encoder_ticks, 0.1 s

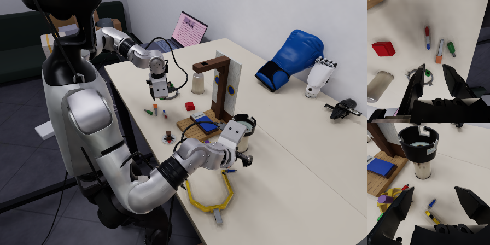R joints -17 -39 -8 -15 21 56 28, 342 -215 72, 76 30 -58, 39 -92 4, 82. L joints -79 62 -83 -20 2 49 -72, 268 167 63, 5 13 -99, -96 28 -1, 35. Camera -11 -546 585, 36 67 -65, 88 -48 -1
1849,1609,1952,1879,2291,2683,2365,82,1148,2748,1100,1826,2067,2604,1224,35

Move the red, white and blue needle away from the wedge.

1849,1609,1952,1879,2291,2683,2365,82,1180,2806,1114,1825,2048,2521,1246,36
